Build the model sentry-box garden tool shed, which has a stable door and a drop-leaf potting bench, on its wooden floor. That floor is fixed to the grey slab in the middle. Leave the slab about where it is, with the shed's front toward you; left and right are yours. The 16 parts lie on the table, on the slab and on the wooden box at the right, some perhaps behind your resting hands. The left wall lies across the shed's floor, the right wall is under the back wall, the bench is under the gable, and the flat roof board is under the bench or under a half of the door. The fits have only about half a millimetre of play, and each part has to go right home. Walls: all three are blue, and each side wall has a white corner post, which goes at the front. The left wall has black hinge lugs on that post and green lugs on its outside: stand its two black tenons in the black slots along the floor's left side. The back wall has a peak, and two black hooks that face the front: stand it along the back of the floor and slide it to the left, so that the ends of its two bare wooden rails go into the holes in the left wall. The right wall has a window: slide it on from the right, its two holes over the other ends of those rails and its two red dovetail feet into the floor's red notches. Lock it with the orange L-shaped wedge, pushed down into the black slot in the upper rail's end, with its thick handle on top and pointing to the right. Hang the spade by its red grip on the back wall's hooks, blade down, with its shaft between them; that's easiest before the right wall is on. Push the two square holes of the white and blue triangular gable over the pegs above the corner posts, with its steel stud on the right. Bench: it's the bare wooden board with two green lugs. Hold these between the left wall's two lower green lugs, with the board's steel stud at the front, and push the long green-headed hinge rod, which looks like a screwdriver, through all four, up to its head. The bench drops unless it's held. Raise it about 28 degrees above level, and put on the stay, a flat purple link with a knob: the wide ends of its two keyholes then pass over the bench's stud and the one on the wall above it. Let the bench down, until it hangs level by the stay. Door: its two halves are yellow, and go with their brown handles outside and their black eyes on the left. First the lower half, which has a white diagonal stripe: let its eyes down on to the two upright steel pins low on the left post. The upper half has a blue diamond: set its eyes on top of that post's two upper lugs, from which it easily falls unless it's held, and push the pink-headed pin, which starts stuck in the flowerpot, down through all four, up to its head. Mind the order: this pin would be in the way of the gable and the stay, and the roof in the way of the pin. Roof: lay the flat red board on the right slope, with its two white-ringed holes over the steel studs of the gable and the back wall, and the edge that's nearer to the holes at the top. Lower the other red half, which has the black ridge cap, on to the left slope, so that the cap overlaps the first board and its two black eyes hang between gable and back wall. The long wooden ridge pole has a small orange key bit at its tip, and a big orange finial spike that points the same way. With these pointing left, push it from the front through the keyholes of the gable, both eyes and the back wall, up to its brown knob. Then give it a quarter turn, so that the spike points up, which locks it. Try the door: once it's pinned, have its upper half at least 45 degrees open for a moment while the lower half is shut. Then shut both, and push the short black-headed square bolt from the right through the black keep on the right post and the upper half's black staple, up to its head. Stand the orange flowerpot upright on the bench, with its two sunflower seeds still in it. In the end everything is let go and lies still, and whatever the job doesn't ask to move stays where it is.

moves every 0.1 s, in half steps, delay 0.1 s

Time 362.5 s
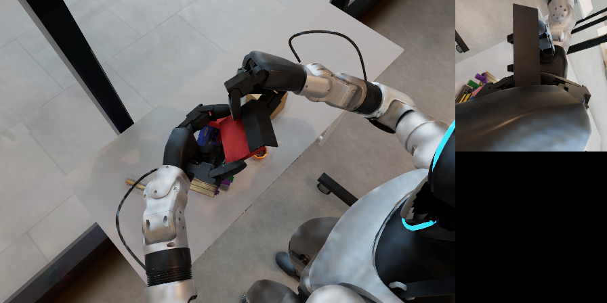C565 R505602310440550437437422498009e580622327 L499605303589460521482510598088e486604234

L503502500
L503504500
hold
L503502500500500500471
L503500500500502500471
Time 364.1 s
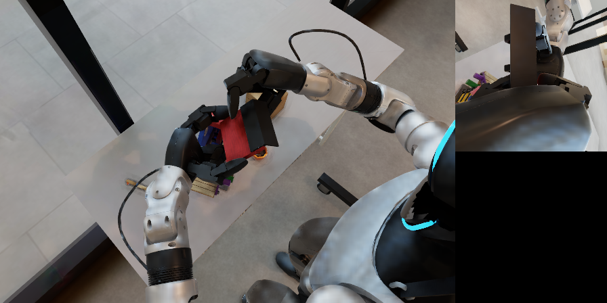C565 R505601310440549437438421498020e579622327 L500606303589459520483510598082e486605234

R500502500499500499510
R501502501499500499508
R500502503499502499506
R500502503500502500505
R500502503500502500505
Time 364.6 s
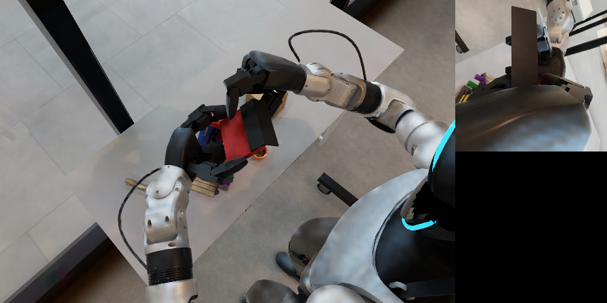C565 R505601310440549437438422498028e579622327 L500606303589460520482510598082e486605234

hold
R501498507
R503496514
R508494534
R510492551497502500500
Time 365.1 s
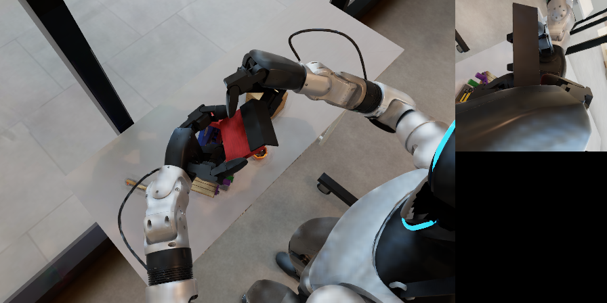C565 R505602311440550437437422498029e580622327 L500606303589460520482510598082e486605234

R523502570492512497500
R533514583487520493500
R552530594482530487500 L497508503499492501490
R563538603478538485500 L491514506500484503490
R577544600478542483500 L484528510499466504490
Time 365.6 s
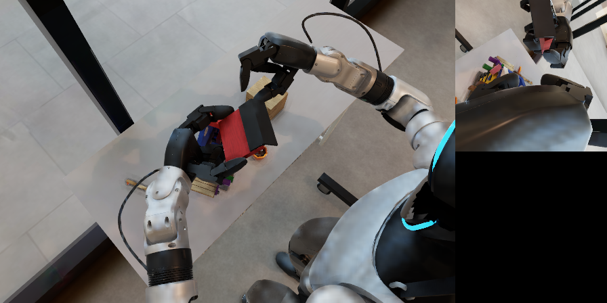C565 R512607328436550442432428514029e588620327 L499606303589460523479510597082e486605233

R585536599480544483500 L480538514500452506490
R595534592483546480500 L477546517497444506490
R600530589483546480500 L478544518498442507490
R605522580488544479500e560476470 L477542519500442508490
R603516572489542477500e551476470 L478542518500444508490
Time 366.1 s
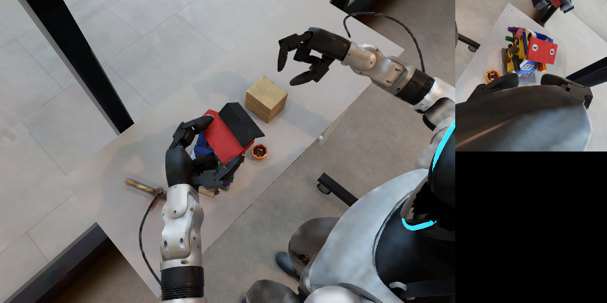C565 R532619348429555457430446547029e605616322 L494616305574464556444512582082e488611228

R583506554495532483500 L481542518500446508490
R562498541499522487500 L480546517498446507490
R534492523500512494500 L484546515497450506490
R517492514500506497500 L486542514497452506490
R506494506 L488538511498462507490
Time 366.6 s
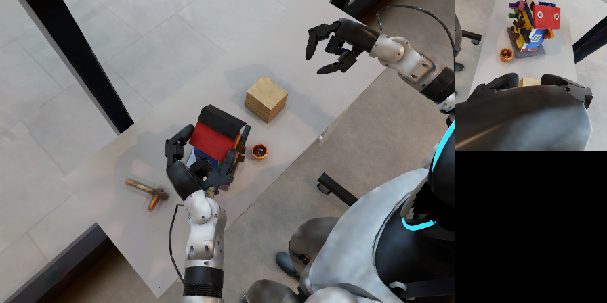C565 R546621357429562467434457562029e612613318 L489626308546468583415510552082e492619229

R504496504 L493534510498470507490
R504496504 L498526507499482504490
R504496504 L503518503497492503490
R503498503 L507512502
L510508502
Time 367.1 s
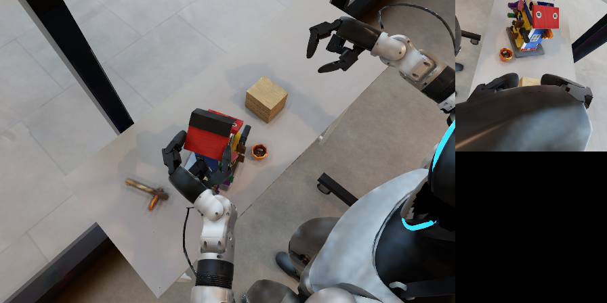C565 R547621357428562468435457562029e612612318 L487630310531470590407508535082e494624232

L511506500
L511506500
L511504500
L510502502
L507502502
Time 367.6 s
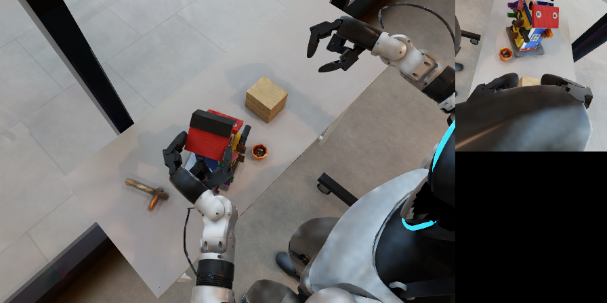C565 R547621358428562468435457562029e612612318 L487631310531470590407508535082e495624232

L503502500
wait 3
L501500499
hold
L501506499
L500510500
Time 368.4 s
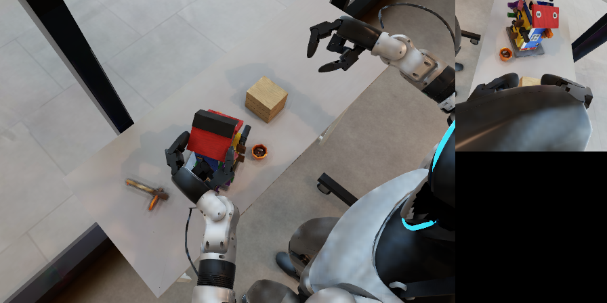C565 R547621358428562468435457562029e612612318 L488631310532470590407508536082e495624232

L499512501
L500512503
L494510503
L491508503
L493510501501500501490
